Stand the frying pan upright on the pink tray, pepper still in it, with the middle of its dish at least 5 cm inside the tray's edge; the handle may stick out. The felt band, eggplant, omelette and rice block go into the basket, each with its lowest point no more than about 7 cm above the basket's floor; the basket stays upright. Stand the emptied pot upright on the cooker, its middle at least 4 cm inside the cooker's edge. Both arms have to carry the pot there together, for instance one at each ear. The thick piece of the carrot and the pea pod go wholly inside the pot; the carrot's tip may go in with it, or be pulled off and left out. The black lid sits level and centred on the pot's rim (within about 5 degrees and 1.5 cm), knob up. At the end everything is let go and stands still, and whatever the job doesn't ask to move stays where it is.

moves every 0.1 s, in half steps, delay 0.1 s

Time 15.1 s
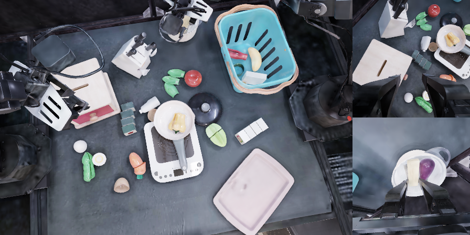C575 R508665374499598518413490548026 L447618290531589533425502566037

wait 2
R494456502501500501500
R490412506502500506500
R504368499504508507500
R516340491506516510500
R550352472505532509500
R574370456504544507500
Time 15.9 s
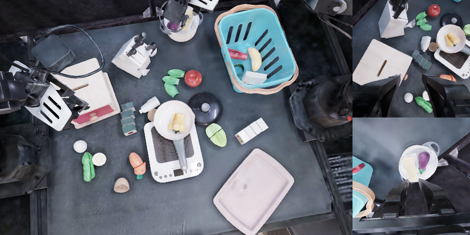C575 R511649372500598518417490555022 L447618290531589533425502566037

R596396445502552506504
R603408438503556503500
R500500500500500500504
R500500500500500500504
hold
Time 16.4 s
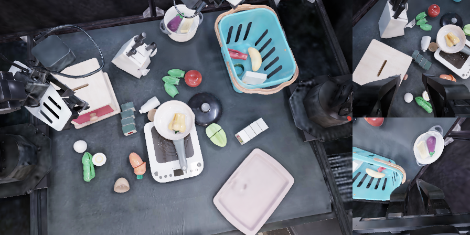C575 R525634364503598518434488574013 L447618290531589533425502566037

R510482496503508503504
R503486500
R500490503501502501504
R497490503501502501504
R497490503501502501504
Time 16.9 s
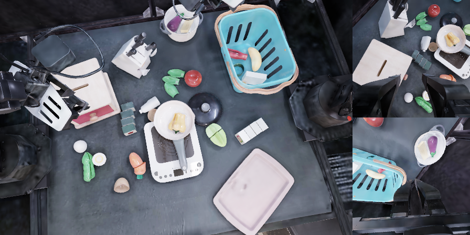C575 R526634363503598517436489576003 L447618290531589533425502566037

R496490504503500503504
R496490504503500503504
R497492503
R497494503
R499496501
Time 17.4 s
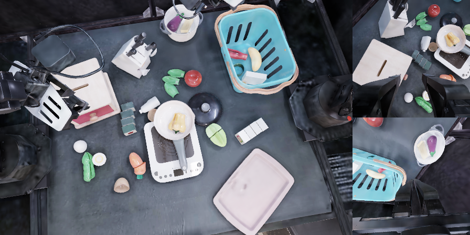C575 R526633364503598518436488576000 L447618290531589533425502566037

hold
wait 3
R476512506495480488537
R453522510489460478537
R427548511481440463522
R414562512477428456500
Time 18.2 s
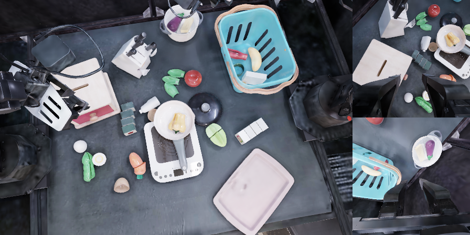C575 R520634366507598516425494566032 L447618290531589533425502566037

R421582511476428455500
R434594513479432458500
R465588512485456471500
R493576507491478484500
R504544504496492493500
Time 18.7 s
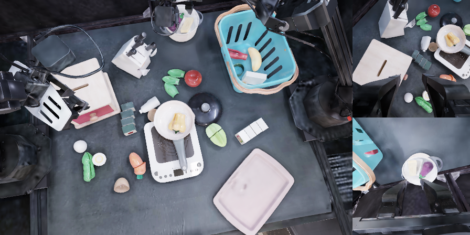C575 R506650369527596510406524524033 L447618290531589533425502566037

R506522500496496496500
R509514498498496494500
R507512496498496494500
R509512498
R509512498
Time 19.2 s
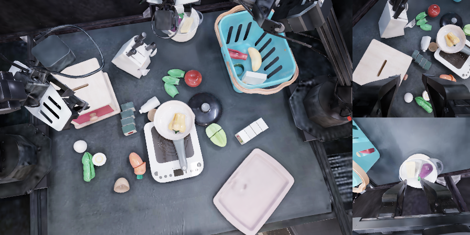C575 R506653369527596511405524522033 L447618290531589533425502566037

R507508496
R506506498
R504506499
hold
hold
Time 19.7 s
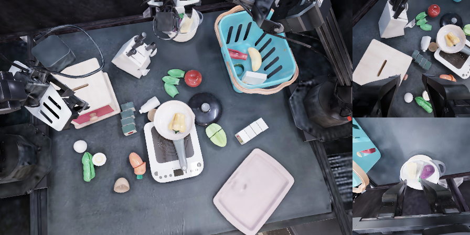C575 R507654369529595510406527521033 L447618290531589533425502566037

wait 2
R504512496494502500500
R509526495490502498500
R512530495490502498500
R510528499492502499500
R510526502
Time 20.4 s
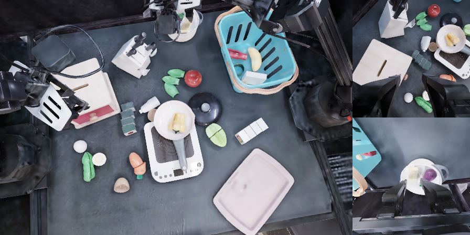C575 R508658367531595506406529519033 L447618290531589533425502566037

R507522502
R507520502
R507516502
R504506504
R501498504
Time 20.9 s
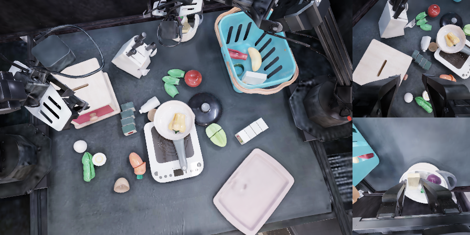C575 R510664367532595504407531518033 L447618290531589533425502566037

R500490506
R498490504
R498488504
R498488504
R498488504503502503494
R498490504503502503494
R499492501501502501488
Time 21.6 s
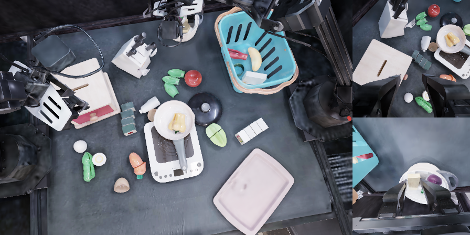C575 R510664367531595504406530519030 L447618290531589533425502566037

R499494501501502501488
R500496503501500501488
R500498503500500500494
R500500500500500500494
R500500500500500500494
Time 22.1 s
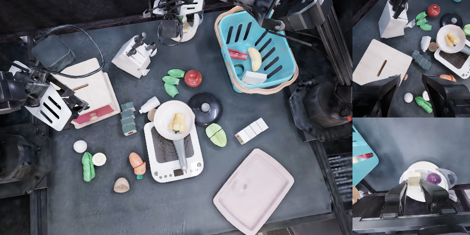C575 R510663367530595504406529520026 L447618290531589533425502566037

R499500501500500500504
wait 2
R491466502501500501500
R483432502503500503500
R490386495504506507500
R502356485506514510500
R530364471510528515500
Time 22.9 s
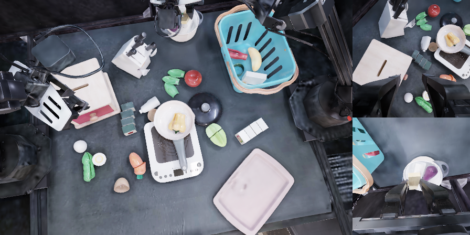C575 R509650368529596505407527523026 L447618290531589533425502566037

R556388461515540516500
R568430459513542515500
R569462463511540512500
R588482457515552511500
R609490449520564514500
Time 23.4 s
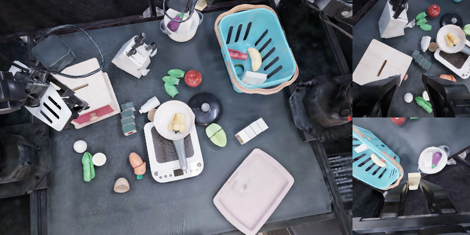C575 R521630360519598508417512554026 L447618290531589533425502566037

R602506450522560513500
R589524459521550508500
R580554461518546505500
R581572458520546504500
R569604460518538503500
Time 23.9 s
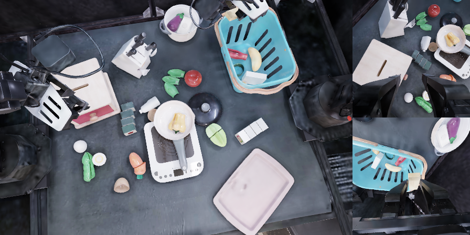C575 R541631352515597517450493586026 L447618290531589533425502566037

R559632464514532501500
R537640475509518498500
R519634486503506497500
R508612491
R506594492498498494500
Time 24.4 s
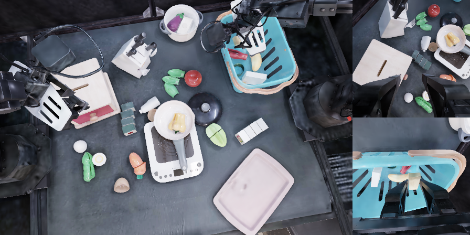C575 R550654348515596523468483593026 L447618290531589533425502566037

R505562490496498493500
R508542491496498493500
R508528491498498494514
R506524492498498494511
R506522492498498494507
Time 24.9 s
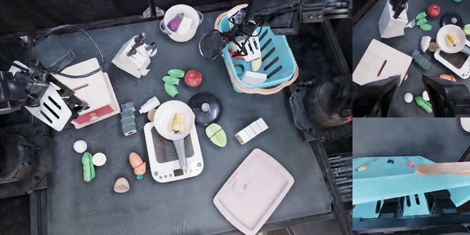C575 R550661348515596523468483593033 L447618290531589533425502566037

R505522490496498493500
R503518492
R503510495
R503504497
R501504499
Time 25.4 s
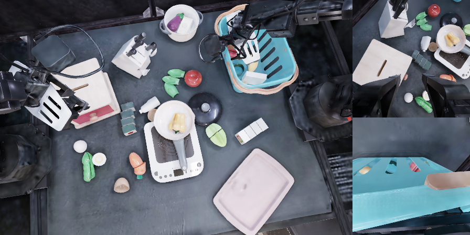C575 R551664347517596522467485593037 L447618290531589533425502566037

R501502499
hold
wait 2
R493458504503500503500
R487418506504500507500
R474374513505500512500
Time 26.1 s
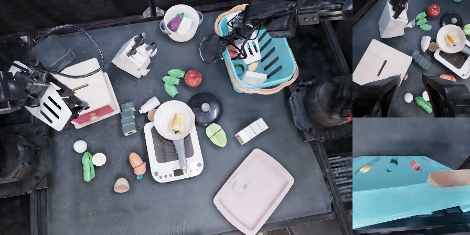C575 R551661347518596522467485593037 L447618290531589533425502566037

R469354514503500513500
R449362524500498518500
R430376535497498524500
R424408541496498525510
R425436542496498525510
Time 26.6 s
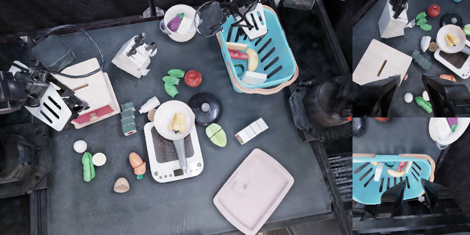C575 R542635350507597522466481592038 L447618290531589533425502566037

R418460543495498528506
R409468548497498530500
R393482557496498535500
R383492564498496540500
R397504559498498537500
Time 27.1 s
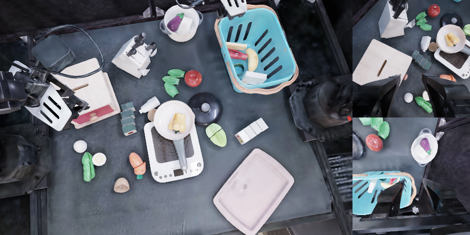C575 R523630359487598518467479592046 L447618290531589533425502566037

R413510550498498531500
R412530548498498531500
R405550552499498535500
R416576550499500533500
R431592545500502527500
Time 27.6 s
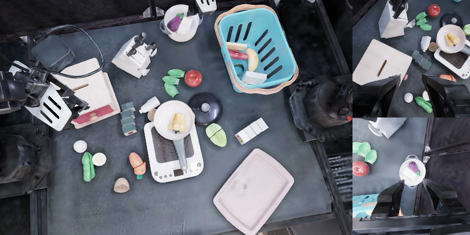C575 R503640368466593514469475592046 L447618290531589533425502566037

R458582531500502518500
R482570519501502510500
R493530514501502507500
R498506513
R499490511
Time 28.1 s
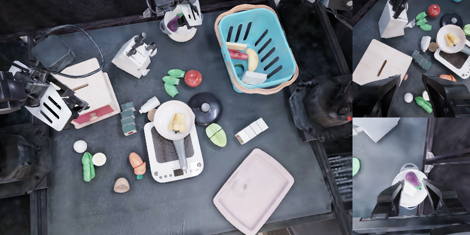C575 R496656371458590514471473592046 L447618290531589533425502566037

R501488513
R501488513
R502488511
R501488510
R500490506
R497490503
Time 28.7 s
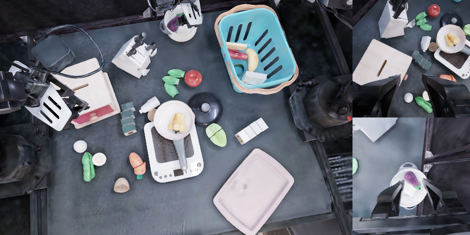C575 R497656372458590514472473592046 L447618290531589533425502566037

R499490501
R497490500
R499492501
R499492501
R499496501
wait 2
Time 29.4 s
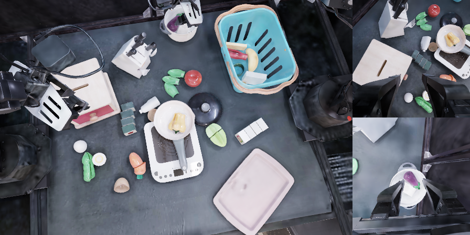C575 R496655373457589514472472592046 L447618290531589533425502566037

hold
R497512500
R497530500500498500500
R499544499
R504558496
R506550495496500496500
R506538495498500494500
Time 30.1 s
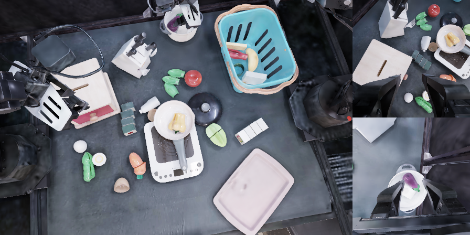C575 R495658373455588515472470591046 L447618290531589533425502566037

R506528495498500494500
R506526495
R506526492496500496500
R505526493
R505520493
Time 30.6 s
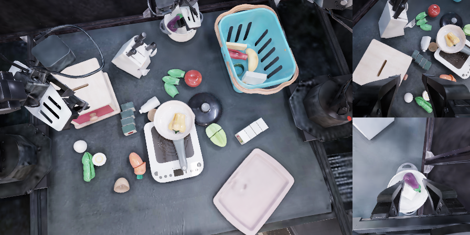C575 R496660373456589515471471591046 L447618290531589533425502566037

R503512497
R501506499
hold
hold
hold
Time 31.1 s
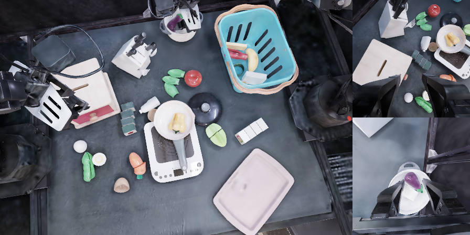C575 R496662373457589514471472592046 L447618290531589533425502566037

R500508497
R499518496
R499520496
R500520497
R500512497
R502512496
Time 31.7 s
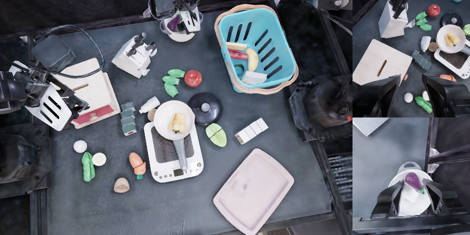C575 R496664373457589515473472592046 L447618290531589533425502566037

R503512495
R502512496
R502512496
R502510496
R503510495500498497495
R503510495500498497495
R503510497499498499490
R501506499499500499490
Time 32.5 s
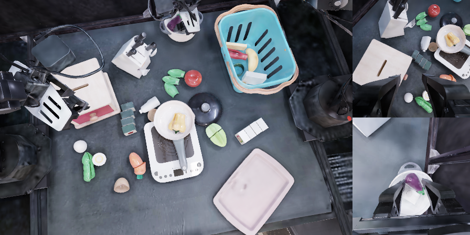C575 R496665373456589515472471592040 L447618290531589533425502566037

R504506499499500499490
R503506500499500499490
R504506502499500499495
R503506500499500499495
R503506500499500499495
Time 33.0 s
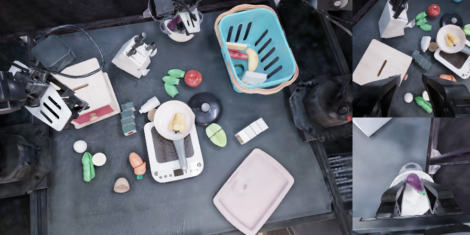C575 R496665372457589514472472592036 L447618290531589533425502566037

R503506500499500499505
R503506500
R503506500
R503506500
R503506500
R503506500
R503506500
R503506500
R503506500
R503506500
R503506500
R503506500
R497462505501502501500
R491418508504502504500
R494386508504502504500
R493360507505502509505
R510366494504502507500
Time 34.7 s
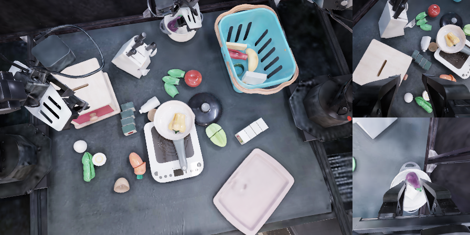C575 R497658372459590513471473592030 L447618290531589533425502566037

R500500500500500500505
R500500500500500500505
hold
R497470500501500504505
R494472502
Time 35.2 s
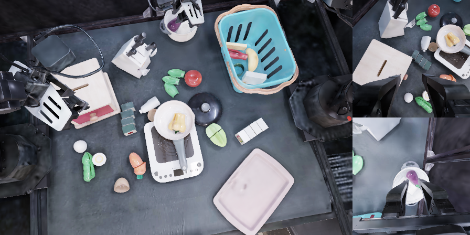C575 R498655371460591512470475592022 L447618290531589533425502566037

R494470502502502506505
R496470504504502504505
R496470504504500504500
R494476502502500506505
R496482501
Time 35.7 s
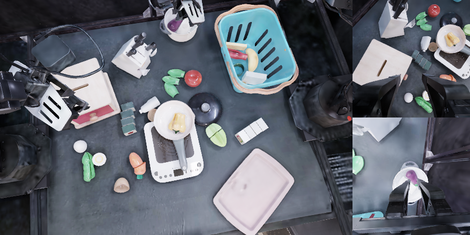C575 R498653371460591513470474592015 L447618290531589533425502566037

R497488503501500501505
R499494501500500500505
hold
R497498503501500501505
R497498503
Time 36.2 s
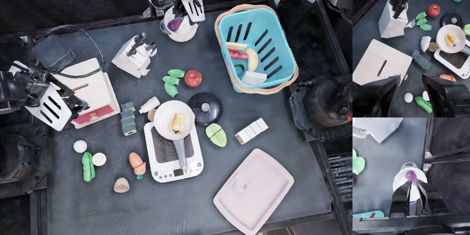C575 R498651371459590513470474592007 L447618290531589533425502566037

R497498503501500501505
R499498501500500500505
hold
R500500500500500500505
hold
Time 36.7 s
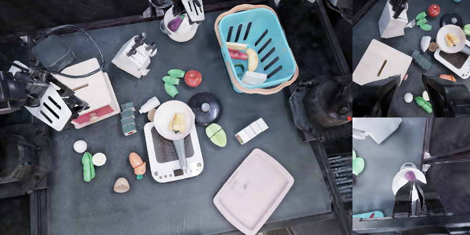C575 R497651371458590513471473592000 L447618290531589533425502566037

hold
R505496503504482483537
R509490508508464466537
R514492507510448451525
R515496505512442444506
R512510505510448448500
R511526506510456454500
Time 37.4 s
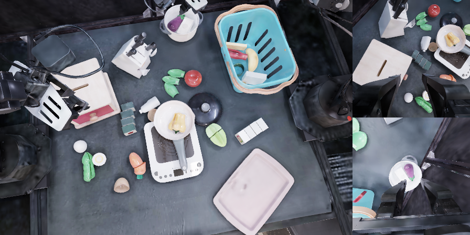C575 R499647373480597511437479575036 L447618290531589533425502566037

R507554507506474471500
R502572506502488485500
R500576506499496493500
R498574504
R506556500
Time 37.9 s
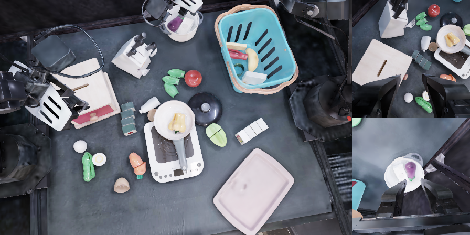C575 R499656374493599513424486564036 L447618290531589533425502566037

R509536498
R510524496
R510520496
R509520498
R507516499
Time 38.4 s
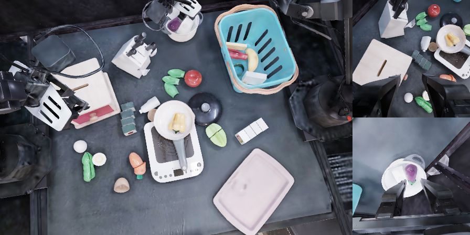C575 R499660374493599513424487564036 L447618290531589533425502566037

R506510498
R504504499
hold
hold
hold
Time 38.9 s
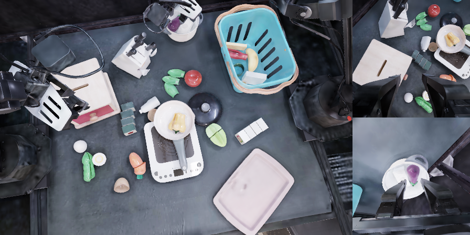C575 R500662374495599512424488564036 L447618290531589533425502566037

R499508501500498500500
R497518500499494501500
R499522501
R499522501
R500514503
R501508501
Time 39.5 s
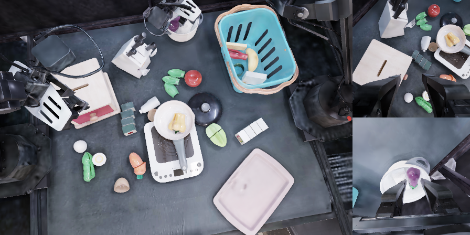C575 R499665374494599512422488561036 L447618290531589533425502566037

R503502503
hold
hold
R503502503
R503504503
R501504501
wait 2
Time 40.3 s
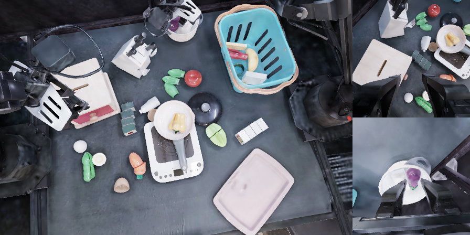C575 R499666374494599511422488562036 L447618290531589533425502566037

hold
R501500501500500500495
R501500501500500500495
R500502500500500500494
R500502500500500500494
R501502499500500500494
R501502499500500500494
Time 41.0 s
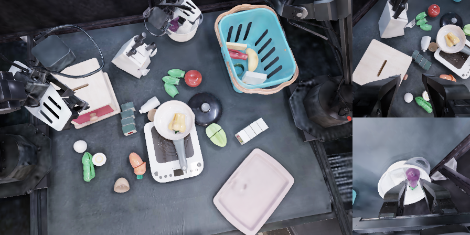C575 R499666374493599512422488562029 L447618290531589533425502566037

R501500499501500499495
R501500499500500500495
R501500499500500500507
hold
hold
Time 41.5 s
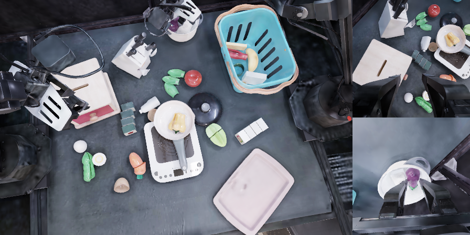C575 R499666374493599512422487562029 L447618290531589533425502566037

hold
R493482504503500503500
R487466506504500504500
R490462506
R488460505504500504500
R490464504
R491466502502500506500
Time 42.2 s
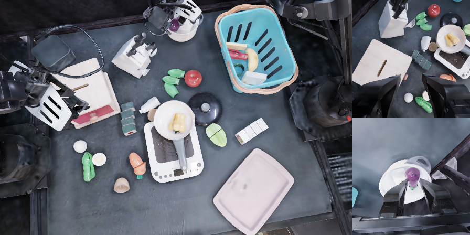C575 R500666374495599511422489562029 L447618290531589533425502566037

R493474501503500503500
R496482498500500500500
R494482500
R493484501
R489484502
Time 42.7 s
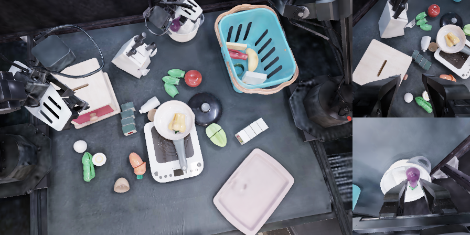C575 R500665374496599511422490562029 L447618290531589533425502566037

R489484502
R489484502
R489484502
R490486504
R491488502
R496492501
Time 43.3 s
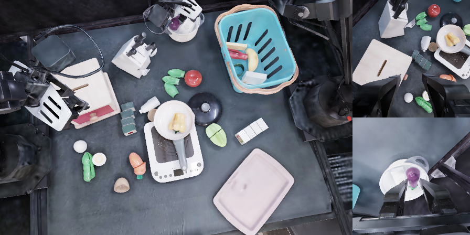C575 R500664374495599511422489562029 L447618290531589533425502566037

R497496500
R499496499
R499496499
R499496499
R499496499
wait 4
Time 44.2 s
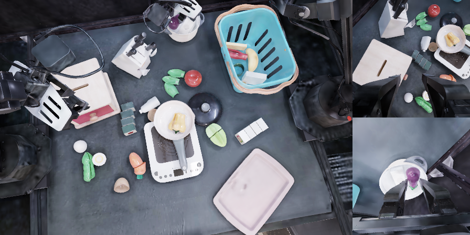C575 R499663374494599512422488562029 L447618290531589533425502566037

hold
R500458497503500503500
R498414494504500507500
R510392484502502506500
R523394477503506503500
R549408459500512500500
R574424445497518497500
